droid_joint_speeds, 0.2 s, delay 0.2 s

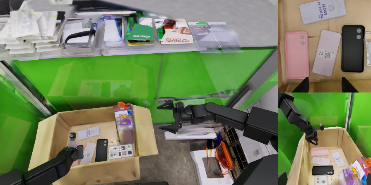R joints 73 129 -55 -103 -80 37 -16, 390 -87 489, 4 98 -20, 100 -5 -2, 99. L joints 50 -72 -89 120 91 48 -27, 334 356 213, 40 0 -92, 3 -100 1, 41. Camera 92 50 1140, 56 -6 -83, -6 -100 3

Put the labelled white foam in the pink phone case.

[-0.08, 0.04, 0.13, -0.01, 0.00, -0.03, -0.12, 0.01, -0.02, 0.00, -0.01, -0.08, 0.04, -0.08, -0.01, 0.59]
